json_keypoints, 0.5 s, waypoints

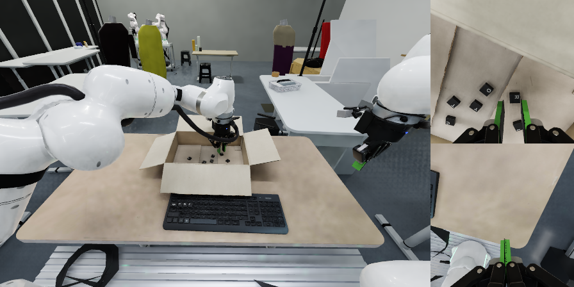R 314 -474 214, 0 0 -100, 34 -94 0, 0. L 579 -60 48, 0 0 -100, 46 -89 0, 25. Camera -53 -23 574, 79 -1 -61, 0 -100 2
{"right": {"points": [313.5, -474.2, 333.8, 310.4, -464.7, 213.8, 317.3, -483.5, 213.8]}, "left": {"points": [579.5, -59.7, 168.5, 589.6, -79.7, 48.4, 569.0, -39.4, 48.5]}}

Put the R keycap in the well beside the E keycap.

{"right": {"points": [313.4, -474.1, 333.7, 310.3, -464.3, 213.7, 317.3, -483.5, 213.7]}, "left": {"points": [583.6, -61.4, 161.3, 593.5, -81.3, 41.3, 573.4, -41.1, 41.3]}}
